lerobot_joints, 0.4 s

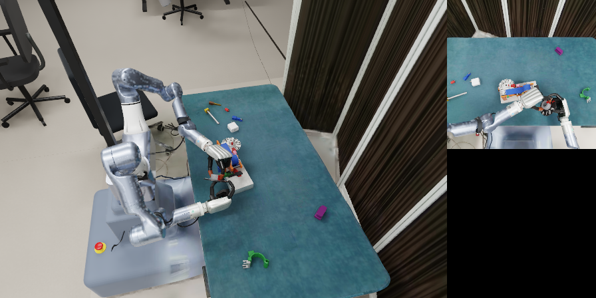R joints 10 -103 11 -82 -89 73 66, 344 -168 178, 29 75 60, 95 -27 -12, 42, tips -23 94 112, -39 129 134, -34 77 77, -48 82 64, -65 80 58. L joints -52 -111 -29 -80 99 42 0, 319 -147 190, -29 -76 -58, 61 -61 50, 47, tips -4 94 123, 12 130 148, 13 82 71, 32 78 72, 49 80 66. Camera 225 -829 1142, 12 65 -75, 98 -19 -1
{"right_j1.pos": 9.8, "right_j2.pos": -102.7, "right_j3.pos": 10.6, "right_j4.pos": -81.8, "right_j5.pos": -89.1, "right_j6.pos": 73.4, "right_j7.pos": 66.0, "right_grip.pos": 40, "right_thumb_x.pos": -23.0, "right_thumb_y.pos": 94.1, "right_thumb_z.pos": 112.0, "right_index_x.pos": -39.4, "right_index_y.pos": 129.2, "right_index_z.pos": 134.1, "right_middle_x.pos": -34.3, "right_middle_y.pos": 77.5, "right_middle_z.pos": 77.2, "right_ring_x.pos": -47.5, "right_ring_y.pos": 81.6, "right_ring_z.pos": 64.4, "right_little_x.pos": -65.3, "right_little_y.pos": 80.3, "right_little_z.pos": 58.2, "left_j1.pos": -51.7, "left_j2.pos": -111.0, "left_j3.pos": -28.5, "left_j4.pos": -80.3, "left_j5.pos": 99.3, "left_j6.pos": 42.0, "left_j7.pos": -0.1, "left_grip.pos": 45, "left_thumb_x.pos": -4.2, "left_thumb_y.pos": 93.5, "left_thumb_z.pos": 122.7, "left_index_x.pos": 11.6, "left_index_y.pos": 129.8, "left_index_z.pos": 148.1, "left_middle_x.pos": 13.1, "left_middle_y.pos": 81.6, "left_middle_z.pos": 71.5, "left_ring_x.pos": 32.4, "left_ring_y.pos": 78.4, "left_ring_z.pos": 72.2, "left_little_x.pos": 49.3, "left_little_y.pos": 80.3, "left_little_z.pos": 65.6}

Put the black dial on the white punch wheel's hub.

{"right_j1.pos": 9.2, "right_j2.pos": -102.8, "right_j3.pos": 10.1, "right_j4.pos": -80.3, "right_j5.pos": -90.0, "right_j6.pos": 73.9, "right_j7.pos": 67.6, "right_grip.pos": 45, "right_thumb_x.pos": -22.8, "right_thumb_y.pos": 94.5, "right_thumb_z.pos": 111.5, "right_index_x.pos": -39.4, "right_index_y.pos": 129.0, "right_index_z.pos": 134.1, "right_middle_x.pos": -34.2, "right_middle_y.pos": 77.5, "right_middle_z.pos": 77.0, "right_ring_x.pos": -47.5, "right_ring_y.pos": 81.6, "right_ring_z.pos": 64.4, "right_little_x.pos": -65.3, "right_little_y.pos": 80.3, "right_little_z.pos": 58.2, "left_j1.pos": -51.7, "left_j2.pos": -111.1, "left_j3.pos": -28.6, "left_j4.pos": -80.3, "left_j5.pos": 99.4, "left_j6.pos": 42.0, "left_j7.pos": -0.2, "left_grip.pos": 0, "left_thumb_x.pos": -4.2, "left_thumb_y.pos": 93.5, "left_thumb_z.pos": 122.7, "left_index_x.pos": 11.6, "left_index_y.pos": 129.8, "left_index_z.pos": 148.1, "left_middle_x.pos": 13.1, "left_middle_y.pos": 81.6, "left_middle_z.pos": 71.5, "left_ring_x.pos": 32.4, "left_ring_y.pos": 78.4, "left_ring_z.pos": 72.2, "left_little_x.pos": 49.3, "left_little_y.pos": 80.3, "left_little_z.pos": 65.6}
